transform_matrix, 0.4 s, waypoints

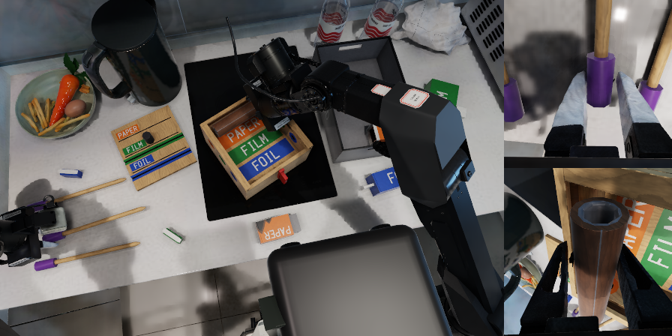R 480 -43 117, 42 31 -85, -81 -31 -51, 30. L 327 451 28, 0 -15 -99, -100 -10 1, 19. Camera 162 40 743, 29 -7 -96, -24 -97 0
right matrix: 0.421 -0.806 0.416 0.480 -0.899 -0.308 0.312 -0.043 -0.124 -0.505 -0.854 0.117; gripper: 0.030
left matrix: 0.098 -0.995 0.004 0.327 -0.984 -0.098 -0.151 0.451 0.150 0.011 -0.989 0.028; gripper: 0.019

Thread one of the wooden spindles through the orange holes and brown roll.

right matrix: 0.418 -0.826 0.379 0.478 -0.900 -0.317 0.300 -0.042 -0.128 -0.467 -0.875 0.091; gripper: 0.000
left matrix: 0.164 -0.982 0.089 0.340 -0.974 -0.176 -0.140 0.389 0.153 -0.064 -0.986 0.052; gripper: 0.000
